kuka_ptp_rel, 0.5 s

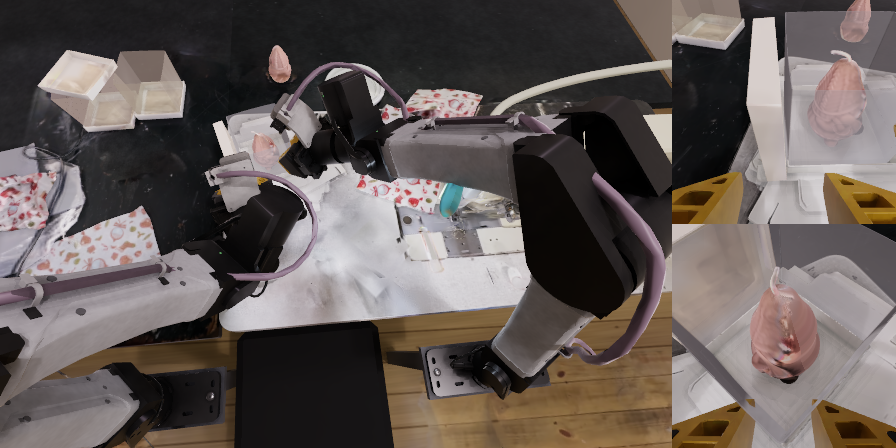R joints 30 113 67 3 -22 -20, 404 41 81, 40 68 -62, 86 -50 0, 27. L joints -45 91 32 18 -50 -37, 329 121 87, 88 20 -42, 24 -97 3, 41. Camera 50 8 572, 38 -8 -92, -9 -99 5

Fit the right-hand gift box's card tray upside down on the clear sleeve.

R: GRIP(27.1)
L: PTP_REL {A1 -0.01, A2 -0.20, A3 0.34, A4 -0.80, A5 0.09, A6 -0.29}
L: GRIP(40.0)
